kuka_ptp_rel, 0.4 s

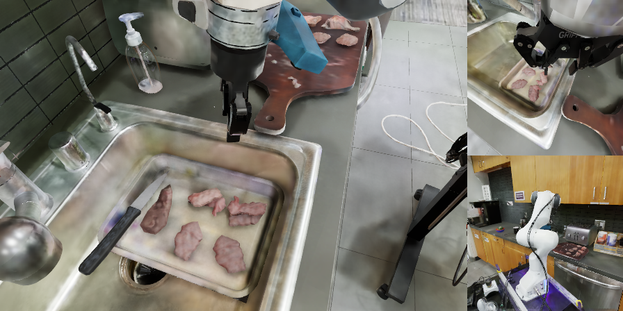R joints 34 36 15 -99 -20 141 19, 474 518 67, 13 6 -99, 66 -75 4, 57. Camera 252 797 422, 39 -49 -78, -83 -56 -7

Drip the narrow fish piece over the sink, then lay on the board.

PTP_REL {A1 1.99, A2 8.21, A3 0.03, A4 9.73, A5 -1.38, A6 -1.98, A7 -1.86}
GRIP(56.4)
